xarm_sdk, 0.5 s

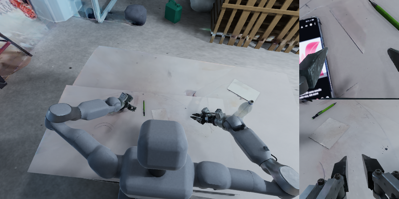R 445 -240 147, 44 64 -62, 82 -58 -2, 24. L 555 218 47, 53 -29 -80, -56 -83 -7, 86. Camera -164 33 1245, 55 3 -84, 9 -100 2
right.set_servo_cartesian([444.6, -240.0, 147.0, -178.4, -51.3, 53.6])
right.set_gripper_position(235)
left.set_servo_cartesian([555.0, 217.8, 46.5, -174.9, -36.9, -37.1])
left.set_gripper_position(828)

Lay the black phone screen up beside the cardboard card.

right.set_servo_cartesian([413.5, -297.0, 161.3, -179.2, -55.3, 41.5])
right.set_gripper_position(227)
left.set_servo_cartesian([582.1, 273.3, 39.8, -178.1, -38.9, -25.8])
left.set_gripper_position(837)
